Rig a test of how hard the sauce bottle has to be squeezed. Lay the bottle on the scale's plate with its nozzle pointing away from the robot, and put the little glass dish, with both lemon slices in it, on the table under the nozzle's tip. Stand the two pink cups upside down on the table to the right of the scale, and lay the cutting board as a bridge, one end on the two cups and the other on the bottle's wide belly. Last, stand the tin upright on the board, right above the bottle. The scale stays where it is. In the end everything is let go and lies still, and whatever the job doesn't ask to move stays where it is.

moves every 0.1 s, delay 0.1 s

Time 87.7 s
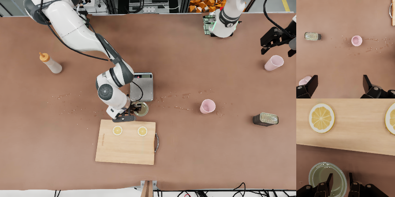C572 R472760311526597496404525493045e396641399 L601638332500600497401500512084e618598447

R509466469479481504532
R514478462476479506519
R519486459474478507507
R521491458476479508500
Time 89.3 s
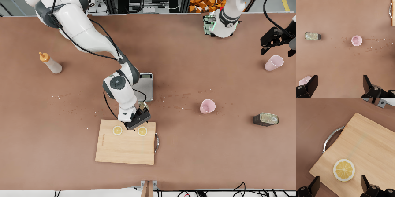C572 R482752288523590462415499447078e403648399 L601638332500600497401500512084e618598447

R497496503
R497497503
R497498504
R497499504
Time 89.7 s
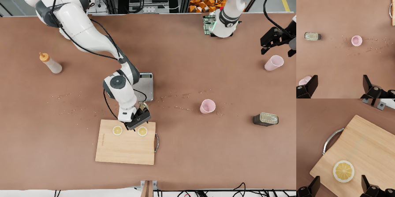C572 R482750288523589461415499447078e403648399 L601638332500600497401500512084e618598447

R497501505
R497501505
R498501504
R498501503
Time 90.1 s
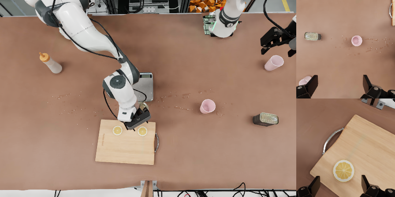C572 R482750288523589461415499448078e403648400 L601638332500600497401500512084e618598447

R499500502
hold
hold
hold
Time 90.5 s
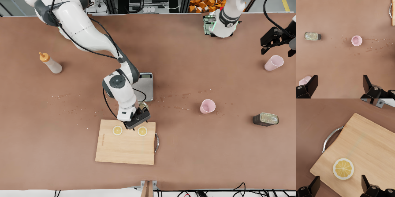C572 R481750289522590462415499448078e403647400 L601638332500600497401500512084e618598447

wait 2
R502509496
R503518493
R505530488
R507540483
R510539479
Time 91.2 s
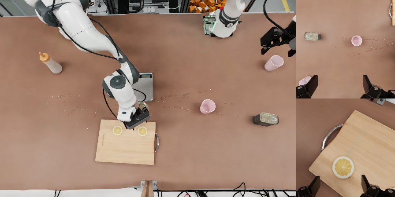C572 R480755290521591463415499448078e403649399 L601638332500600497401500512084e618598447

R512535476
R513528476
R512522478
R511515481
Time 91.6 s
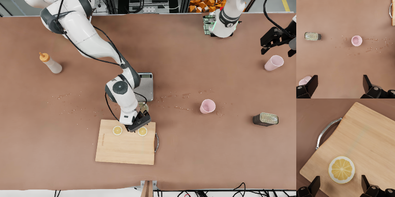C572 R481762287521591463415499448078e405656397 L601638332500600497401500512084e618598447

R509510484
R508506487499499498493
R507504488499499498493
R506504489499499499488
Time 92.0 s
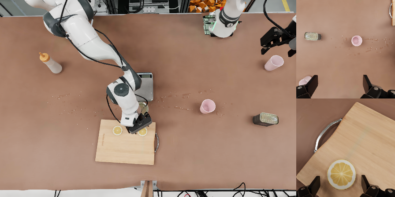C572 R482764286521590463415499448074e405660396 L601638332500600497401500512084e618598447

R506505490499499499494
R506504490499499498489
R507500490498499498494
R505500492499499499488
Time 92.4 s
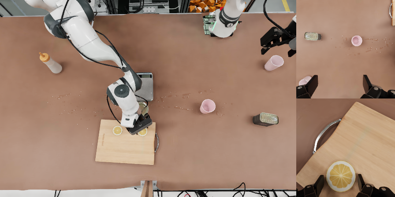C572 R483764284522590463414499449059e405662396 L601638332500600497401500512084e618598447

R503501495499499499494
R502501496499499500460
R502501498499499500460
R501501499499499500460
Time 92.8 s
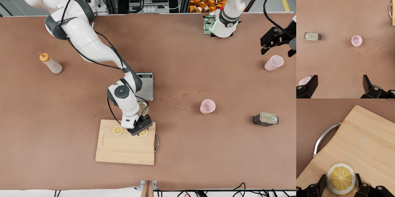C572 R484764283522590462414499448057e405663395 L601638332500600497401500512084e618598447

R501501499500499500460
hold
hold
hold
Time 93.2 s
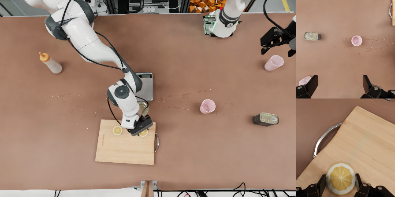C572 R484764283522590462415499448057e405664395 L601638332500600497401500512084e618598447

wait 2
R500501501
R500501502
R500493502
R500484502
R499472511
R499459520
R498455545
R496454569
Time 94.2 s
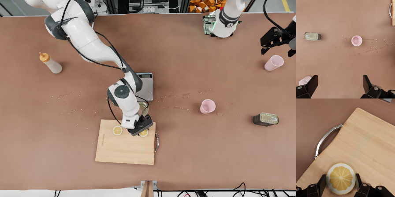C572 R485761284523590462415500447057e405659397 L601638332500600497401500512084e618598447

R493460587
R487465595
R480481581500503502490
R476494562500504502490
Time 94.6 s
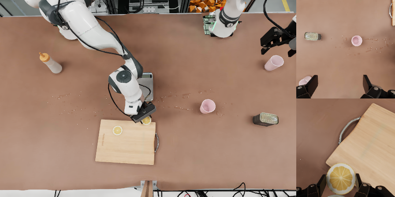C572 R489756305525590464417501445057e407646404 L601638332500600497401500512084e618598447

R475504539499504501490
R478509521498503501490
R483501510498503500490
R488493504498503500490
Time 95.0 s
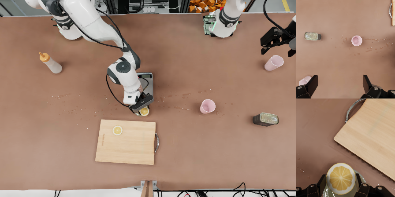C572 R485762314523591465416500446057e408640408 L601638332500600497401500512084e618598447

R493487502497503500490
R494485502497502500490
R494485502497502500490
R494485502497502500490
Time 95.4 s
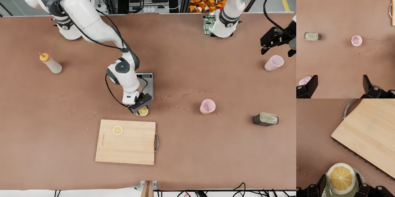C572 R484763314523590464416500446057e408640408 L601638332500600497401500512084e618598447

R494486504
R494488506
R495491507
R496494505
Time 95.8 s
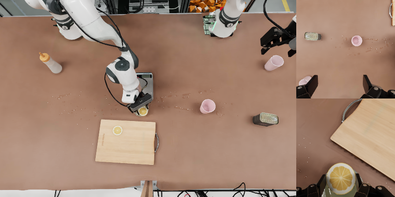C572 R483760314523590462415499447057e408639409 L601638332500600497401500512084e618598447

R497497503
hold
R500503499
R501503498
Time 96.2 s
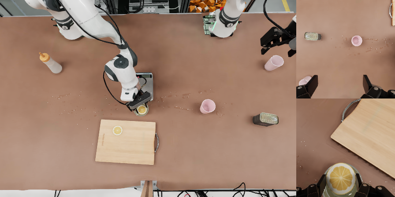C572 R482759315522590462415499448057e407636411 L601638332500600497401500512084e618598447

R502503497
R502502497
R502502497
R502502497
R502502497
R502502497
R499506502
R496509507
R496512508
R496514508
R497510506
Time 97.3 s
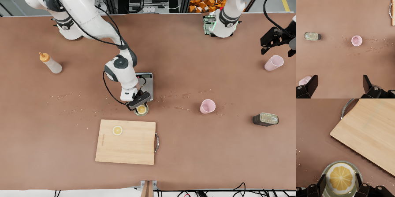C572 R481761316522590462415499447057e407637410 L601638332500600497401500512084e618598447

R499506505
R500503503
R500501503
R500500503500500499514
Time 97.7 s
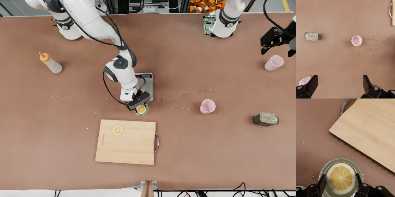C572 R481763317522590462415499447057e407637410 L601638332500600497401500512084e618598447

R500500503500500499510
R500501503500500499510
R500501503500501499505
R500500503
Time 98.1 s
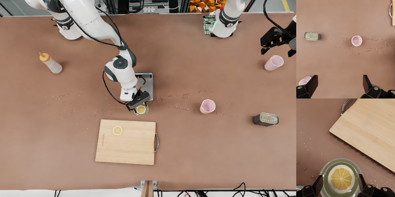C572 R481763317523590462415499448067e407637410 L601638332500600497401500512084e618598447

R500500502
hold
hold
hold
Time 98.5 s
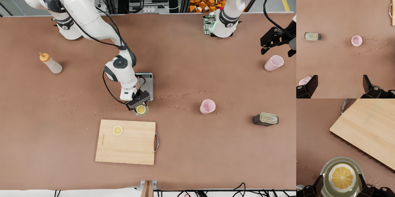C572 R481763317523590462415499448067e407637410 L601638332500600497401500512084e618598447

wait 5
R497490503
R495482506
R492471511
R490462516
R478460508503500502510
R467462498506500504510
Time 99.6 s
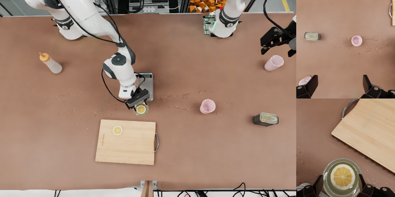C572 R480757318524589461415500448068e405633412 L601638332500600497401500512084e618598447

R452475476509499507509
R444486456512498507500
R441497442513498507500
R445502433514498506500
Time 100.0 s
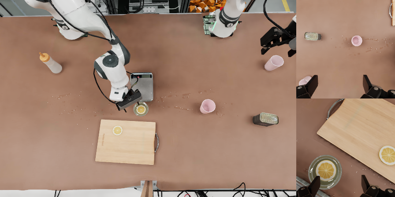C572 R463748310515594469414497449078e396627410 L601638332500600497401500512084e618598447

R456506434514498504500
R467511437513498503500
R482514449510498501500
R493514459508498500500
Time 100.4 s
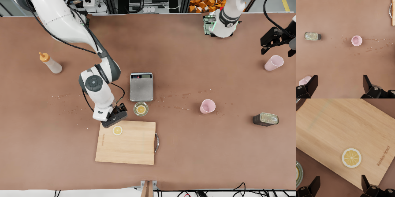C572 R445747293507598480414495450078e390632401 L601638332500600497401500512084e618598447

R504513474506497498500
R510510484504497497500
R512506491503497496500
R511504494503498496500
